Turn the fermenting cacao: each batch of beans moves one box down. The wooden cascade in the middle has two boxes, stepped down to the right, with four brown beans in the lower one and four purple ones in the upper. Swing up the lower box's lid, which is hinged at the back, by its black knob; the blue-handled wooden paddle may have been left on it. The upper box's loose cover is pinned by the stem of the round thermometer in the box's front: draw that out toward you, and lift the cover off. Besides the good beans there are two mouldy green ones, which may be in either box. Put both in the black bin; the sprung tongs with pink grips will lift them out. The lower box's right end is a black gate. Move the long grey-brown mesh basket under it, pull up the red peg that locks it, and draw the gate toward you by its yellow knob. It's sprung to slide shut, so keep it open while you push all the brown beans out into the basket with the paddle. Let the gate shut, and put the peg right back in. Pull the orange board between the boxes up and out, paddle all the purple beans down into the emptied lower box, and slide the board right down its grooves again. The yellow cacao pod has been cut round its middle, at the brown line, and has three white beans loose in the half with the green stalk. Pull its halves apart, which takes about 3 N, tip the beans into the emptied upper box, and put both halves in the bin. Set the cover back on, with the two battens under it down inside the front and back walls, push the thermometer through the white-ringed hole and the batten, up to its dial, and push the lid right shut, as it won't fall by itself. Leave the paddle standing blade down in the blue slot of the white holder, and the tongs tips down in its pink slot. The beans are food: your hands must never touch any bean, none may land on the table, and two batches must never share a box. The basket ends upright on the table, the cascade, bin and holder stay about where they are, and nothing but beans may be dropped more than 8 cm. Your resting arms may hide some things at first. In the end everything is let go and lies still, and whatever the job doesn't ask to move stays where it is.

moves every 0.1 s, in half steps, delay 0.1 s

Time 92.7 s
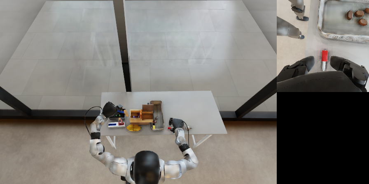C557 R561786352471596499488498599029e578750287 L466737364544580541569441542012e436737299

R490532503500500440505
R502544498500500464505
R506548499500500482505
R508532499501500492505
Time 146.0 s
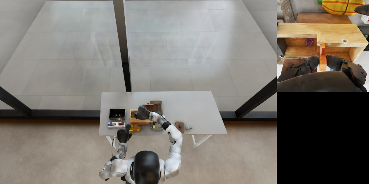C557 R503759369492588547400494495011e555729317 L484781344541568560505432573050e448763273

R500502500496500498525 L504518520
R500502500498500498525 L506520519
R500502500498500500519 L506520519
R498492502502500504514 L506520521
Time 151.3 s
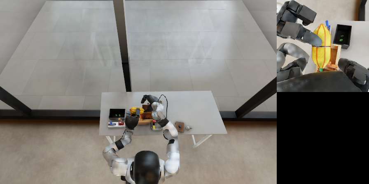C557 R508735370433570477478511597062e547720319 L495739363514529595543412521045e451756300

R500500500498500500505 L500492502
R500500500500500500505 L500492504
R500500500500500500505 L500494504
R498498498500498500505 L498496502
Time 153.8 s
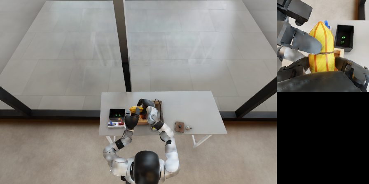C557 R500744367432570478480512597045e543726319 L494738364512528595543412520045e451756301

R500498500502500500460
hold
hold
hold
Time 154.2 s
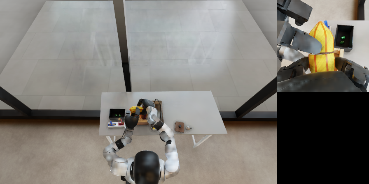C557 R500744367432570478481511597045e543727319 L494738364512528595543412520045e451756301

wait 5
L494498497
L488496497
L484492496
L480490498
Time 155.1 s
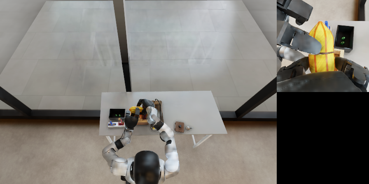C557 R500743367432570478479511597045e543727319 L494737363513528595545413520045e450755300

R504502504 L466484497
R506502505 L454476496
R510502505 L446470495505496494490
R512502505498506500490 L442468496505494494490
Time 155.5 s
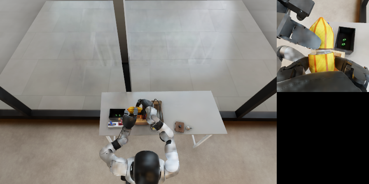C557 R500743367432570479480510597045e542727319 L490735362515528595546413519045e446753299

R493502493496496502490 L456484502498494496490
R489502491496494502490 L471490505500494496490
R492500495 L481498506498494496490
R494500495 L481502506498492498490
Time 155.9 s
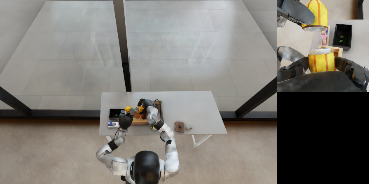C557 R501744368431570479481511598045e543727319 L486732361517527595545412517045e443751297

R496500498 L479502506498490498490
R496498498 L481502506498490498490
L483502506500492498490
L489502505
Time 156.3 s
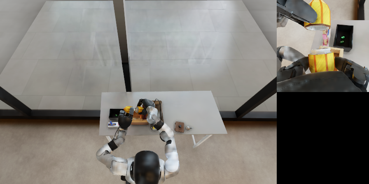C557 R500744367431569478481512597045e543727319 L485732361515527595544412518045e443751296

L494502503
hold
hold
hold
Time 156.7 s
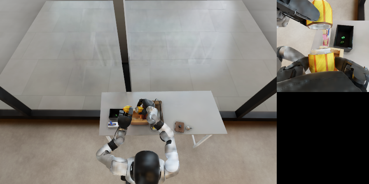C557 R500744367431569478481511597045e543727319 L484732362513527595543412519045e442751297

hold
L485510515469494491490
L471520529435488482490
L462522536416486476490
L460524536414484474490
R488514501521496486490 L456528538412482473490
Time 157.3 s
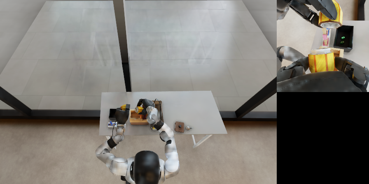C557 R500744367431569478481511597045e543727319 L479735367511558580532421553045e442747300

R476528502543490472490 L454532540410482473490
R473536505552480459490 L450542541408482475490
R479534512549474455490 L450550541408482475490
R486530517539468450490 L452576538414482475490
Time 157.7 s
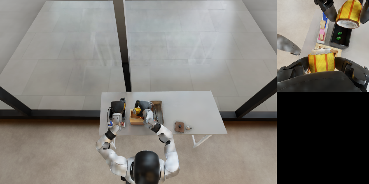C557 R496748368448585491470492595045e541730318 L470741376518592535513463592045e445738309

R494528520532466445490 L456602534416482476490
R498522522532466443490 L470630521443490484490
R500520520532464443490 L481638510471494493490
R503516512531474451490 L492622501492500501490
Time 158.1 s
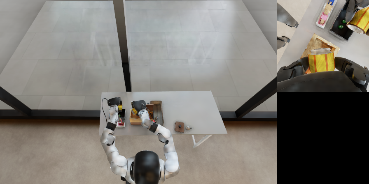C557 R494752370476597499449488585045e539728319 L465760380527596502502497600045e450736314

R503510508530484457490 L500596504
R502506504530490463490 L500570504
R502504504530492465490 L500558504
R506504505532492465490 L500530504
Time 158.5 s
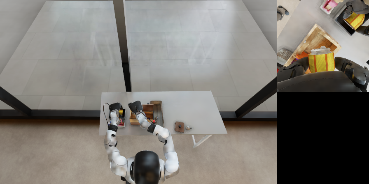C557 R494753371501599515436489576045e537727319 L464778380527596500502500600045e454742314

R504504504532492465490 L502512504
R503502506532492465490 L502498502
R503502506532492465490 L506496503
R505502507532494465490 L506494503
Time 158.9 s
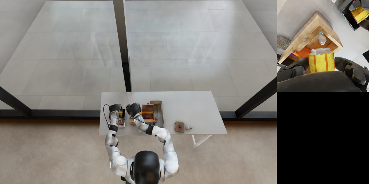C557 R493754371521591535427491568045e535727318 L464781380527596500501500600045e455743314

R505502507532494465490 L506494503
R507500507520496476490 L506494503
R509498507511500489490 L504492504
R509496507504504498490 L502494504
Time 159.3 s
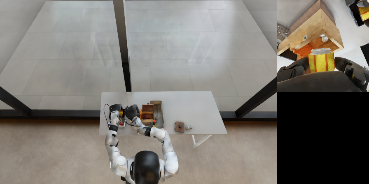C557 R492755370532582547423494563045e534728318 L464781380526597500502500600045e455743314

R509496507
R509496507
R507496507
R507498507
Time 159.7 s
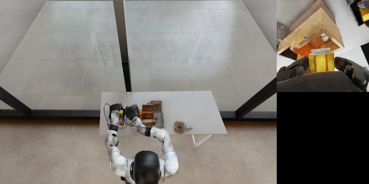C557 R493755370533582548423494563045e534728318 L465780380526597500503499600045e455743314

R506498505
hold
hold
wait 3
R504490496479506526490 L500500500500500500514
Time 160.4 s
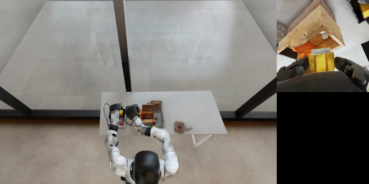C557 R493754371533581548424493564045e534727318 L464780380526597500503499600045e455743314

R509480493457514552490 L500500500500500500511
R508474485441516569490 L500500500500500500508
R500472478437516572490 L500500500500500500505
R516472463431524564490 L500500498500500500505
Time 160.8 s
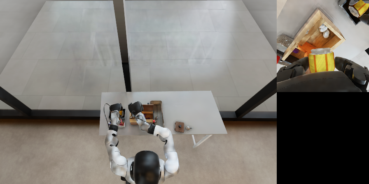C557 R497751371511596524434489574045e539726319 L464780380526597500503499600046e455743314

R531472451426530553490 L500500498500500500505
R551476435422536539490 L500500498500500500505
R560476423419538528490 L498504498500500500505
R566476418417538522490 L498488498500500500505
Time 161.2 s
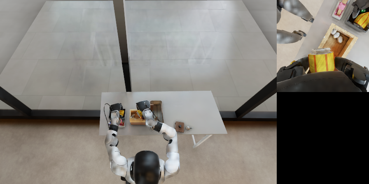C557 R506748363483597481455510589045e547723319 L465780380526597501503499600047e455743314

R568478416418538520490 L498472498500500500505
R540486444446524515490 L500460498
R509490471475508508490 L502458500
R493494489494498503490 L504414498502500498505
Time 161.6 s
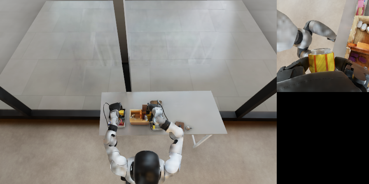C557 R517745352466580450473542586045e555718318 L464776380525597500503499600047e453741313

R493496493 L506372497
R492496495 L539368472529508487508
R494496495 L574388445550514479508
R494496497 L606416420573522469512
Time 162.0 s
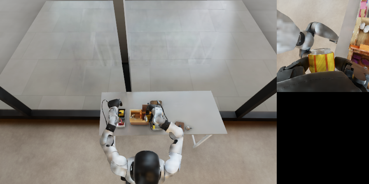C557 R517744351465578449472544585045e554718318 L469757375531595509506488599049e448741310

R496498498 L619420415588522462510
L615428411596522461513
L613426411600520462511
L613432411600520464514
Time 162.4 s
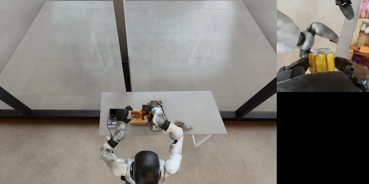C557 R516744351465578448471544585045e554717318 L488750361552575542511446583056e447754298

L618440405598524465512
L577458435564516478510
L538478465531510491507
L509496491508502499506
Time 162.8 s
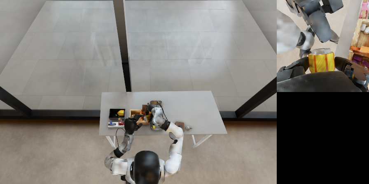C557 R516744351466578448471544585045e554717318 L504741348568538563505412547063e453763288

L504502496502500500505
L502502498502500500505
L500502498500500498505
L500502498500500498505
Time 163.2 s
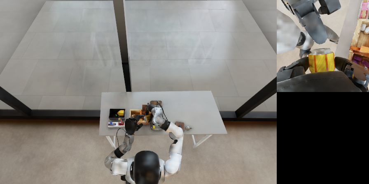C557 R516744351466578448471544585045e554717318 L505740347568536563506411545064e453764288

hold
hold
hold
L512502503
L525504509500496500500
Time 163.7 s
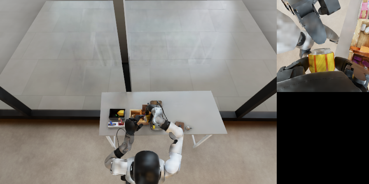C557 R516744351466578448471544585045e554717318 L505741347569536563505411545065e454764288

L537508510
L537510512
L539510510500498504500
L539510512500496504500
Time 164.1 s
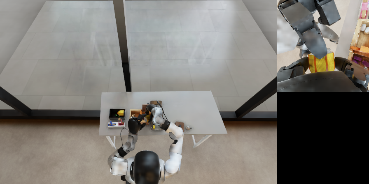C557 R516744351466578448471544585045e554717318 L511741349568536564504411545065e459765291

L525508507
L510506503
hold
hold
